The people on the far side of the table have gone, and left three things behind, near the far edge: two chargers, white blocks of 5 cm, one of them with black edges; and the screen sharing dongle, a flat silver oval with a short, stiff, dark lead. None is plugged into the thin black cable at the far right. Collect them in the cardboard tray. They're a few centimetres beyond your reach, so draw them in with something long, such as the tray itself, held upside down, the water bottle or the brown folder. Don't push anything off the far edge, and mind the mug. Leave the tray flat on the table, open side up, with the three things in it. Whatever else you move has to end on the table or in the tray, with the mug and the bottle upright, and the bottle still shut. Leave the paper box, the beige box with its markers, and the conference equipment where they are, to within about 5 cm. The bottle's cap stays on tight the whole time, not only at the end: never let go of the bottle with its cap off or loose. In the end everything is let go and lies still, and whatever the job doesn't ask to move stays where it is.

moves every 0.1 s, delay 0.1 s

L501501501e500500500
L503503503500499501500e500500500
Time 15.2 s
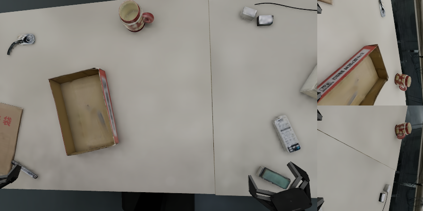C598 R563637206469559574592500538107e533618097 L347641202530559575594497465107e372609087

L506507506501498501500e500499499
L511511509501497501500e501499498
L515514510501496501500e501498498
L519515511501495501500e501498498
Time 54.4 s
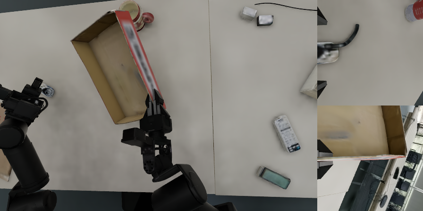C598 R483632260490535593589462524007e535632147 L345669263449579533554500584084e380631162

R522451519510503485494e500497525
R522452515509504488494e500496523
R521455511509505490494e500496520
R520460507507505492494e500496517
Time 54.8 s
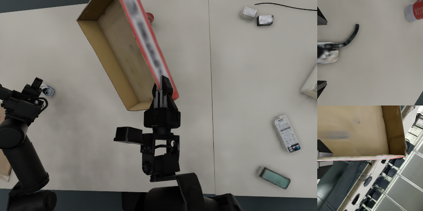C598 R492613266501522598581443512007e535630156 L345669263449579533554500584084e380631162

R517468504505504494494e500497514
R513475502504503497494e500497510
R507487501502502498494e500498506
R503495500e500499503
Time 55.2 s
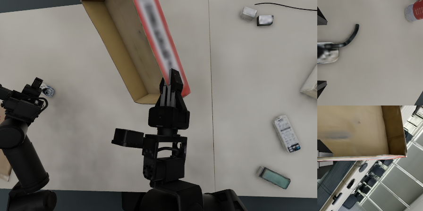C598 R497603268506517598578438506007e535629160 L345669263449579533554500584084e380631162

hold
hold
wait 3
R502500501e499501499
R504500504501501499494e499500500
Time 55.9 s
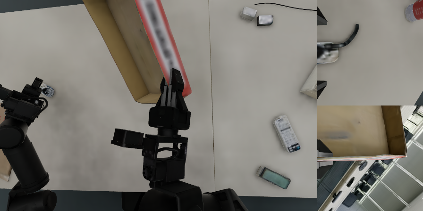C598 R498603268507516598578437505007e535629161 L345669263449579533554500584084e380631162

R508501508502503496494e499500501
R512502511502504494494e500499503
R513502513501504492494e500499504
R516500516502504489494e501498505
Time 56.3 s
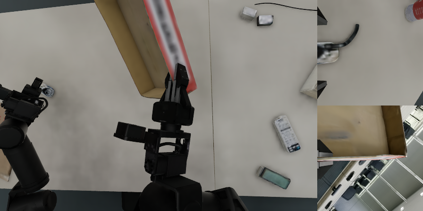C598 R501602271512513598574433500007e535629161 L345669263449579533554500584084e380631162

R517500518503505487494e501498506
R519501519502505484494e502497506
R519500519502505482494e501497507
R519500519501505480494e502497507
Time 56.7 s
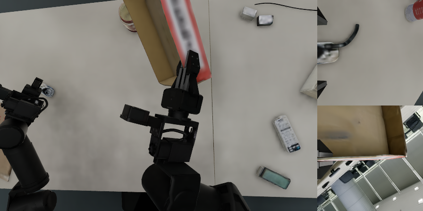C598 R509601278521505598558419491007e535628164 L345669263449579533554500584084e380631162

R517502520500505478494e502497508
R515502520500505475494e502496509
R513504520498505473494e502496509
R511507519497505471494e502496509
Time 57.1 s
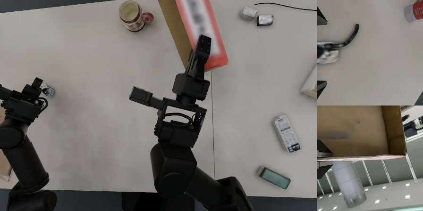C598 R515601286527494596528405486007e535627167 L345669263449579533554500584084e380631162

R509510519496504470494e502496508
R508515519493505469494e502496508
R508518518492506469494e502495509
R508520517491506468494e502495509
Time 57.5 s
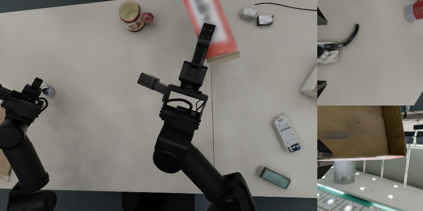C598 R518605294530486594477403492007e536625171 L345669263449579533554500584084e380631162

R510524516490506468494e503495508
R512527515490507469494e502495508
R514528513489507469494e502495508
R515528512489508470494e502495507
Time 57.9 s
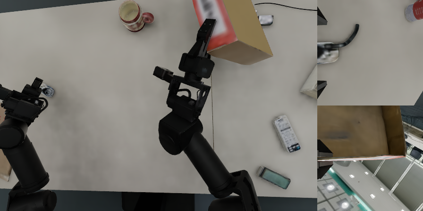C598 R521613299530484594440420505007e537623174 L345669263449579533554500584084e380631162

R519528510490508472494e501495507
R519527508490508474494e501496507
R520526505491508476494e502496506
R519522504492507478494e502496506
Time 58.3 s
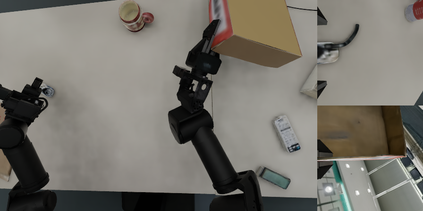C598 R527624303534482592415452522007e537622176 L345669263449579533554500584084e380631162

R519520503492507480494e501497504
R518516502494506483494e501497504
R515512500495505487494e501498503
R511508500496504491494e501498502
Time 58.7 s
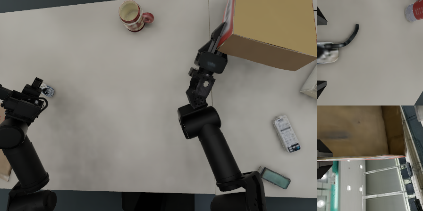C598 R533631304537481591408479533007e538620178 L345669263449579533554500584084e380631162

R507505500498502495494e500499502
R504502500e500499501
hold
hold
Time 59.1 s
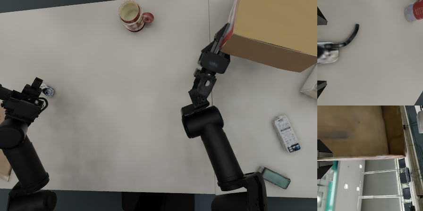C598 R536632304538481590408485536007e538620178 L345669263449579533554500584084e380631162

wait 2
R500502500496500502494
R500503499492500503494
R500501497490500504494
R500501497490501504494
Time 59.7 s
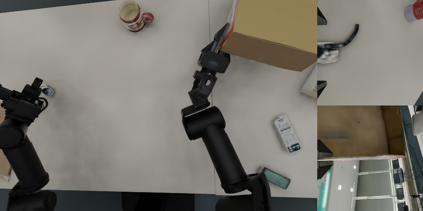C598 R536633304538489592408486537007e541619177 L345669263449579533554500584084e380631162

R500503499494500502494
R500507500
R501511501
R500512501499501501494
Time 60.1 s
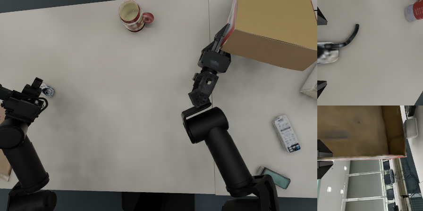C598 R536635304539496592408487538007e545618176 L345669263449579533554500584084e380631162

R498506497498500501494
R496500494
R496499492499500501494
R495502492498500501494
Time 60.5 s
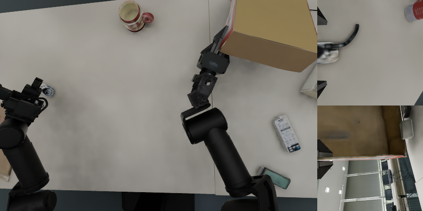C598 R535636303539498592408487538007e545618175 L345669263449579533554500584084e380631162

R494499490497500501494
R494498488
R492497487498500501494
R492499487497500501494
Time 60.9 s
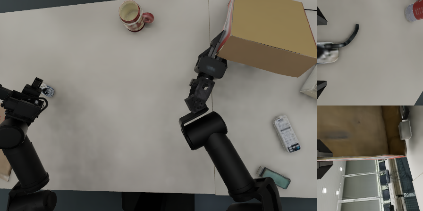C598 R533635299539501592409487539007e547618173 L345669263449579533554500584084e380631162

R492498488497500501494
R493498488497500501494
R493498487
R493498487498500501494
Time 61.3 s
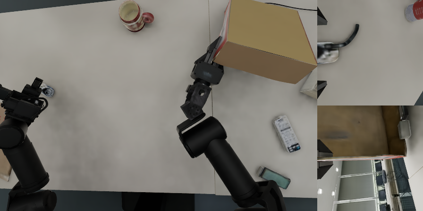C598 R530633294539505592409488539007e551618170 L345669263449579533554500584084e380631162

R492499487497500501494
R492498488497500501494
R493498488497500501494
R493498487497500501494
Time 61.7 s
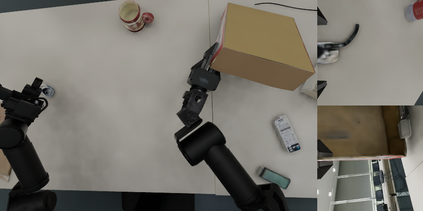C598 R528632290539508592409488540007e553617168 L345669263449579533554500584084e380631162

R493498487497500501494
R493498488
R493498488498500501494
R493498488497500502494
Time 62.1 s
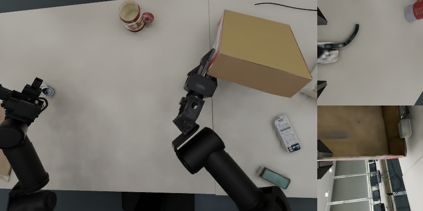C598 R525631285539512591409489540007e555616167 L345669263449579533554500584084e380631162

R492498488497500502494
R493497488497500501494
R493498488
R494497488498500501494
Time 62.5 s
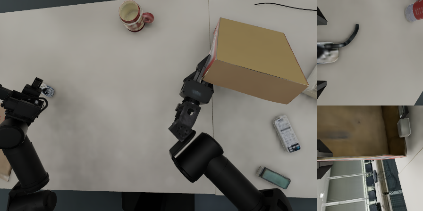C598 R522629281539516591409489541007e557616165 L345669263449579533554500584084e380631162

R494498488497500501494
R493498488497500501494
R493498488497500501494
R493498488
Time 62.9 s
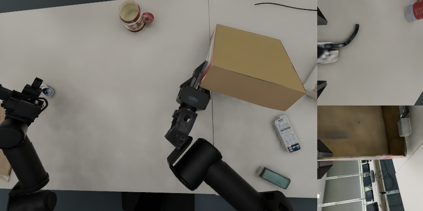C598 R520628276539519590409489541007e558615164 L345669263449579533554500584084e380631162

R494497489498501501494
R494498489497501501494
R493498489497500501494
R493498488497500501494
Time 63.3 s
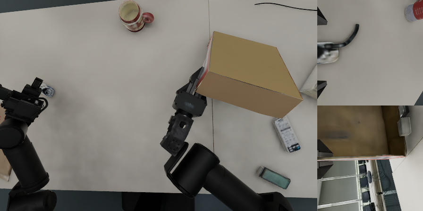C598 R517627271539523589410490542007e558615163 L345669263449579533554500584084e380631162

R493498488
R493498488498500501494
R493499488497500501494
R493499488497500501494
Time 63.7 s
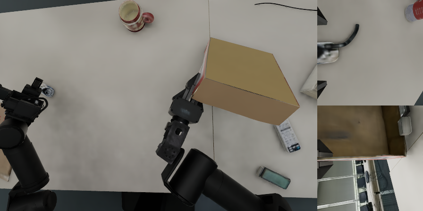C598 R515626267539526588410490542007e559615163 L345669263449579533554500584084e380631162

R493498489497500501494
R494499489497500501494
R496499493
R497500493
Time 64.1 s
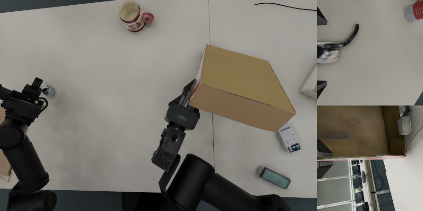C598 R512625263539529587410491543007e559615163 L345669263449579533554500584084e380631162

R496500492498500501494
R495500492
R498494496504500499494
R500489498509500497494
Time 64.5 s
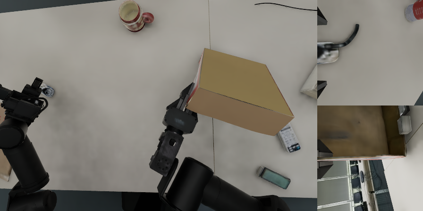C598 R511623261538529587410491543007e559615162 L345669263449579533554500584084e380631162

R499490498511499496494
R499490498511499496494e497506490
R500491499510500496494e496506491
R500491499510500497494
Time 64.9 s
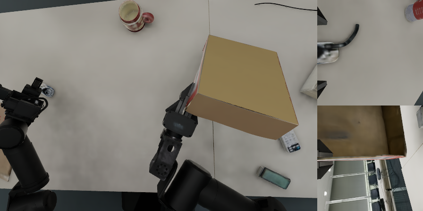C598 R511617261539512591409489540007e559616160 L345669263449579533554500584084e380631162

R500496499506500498494
R500502499
R500502500
hold
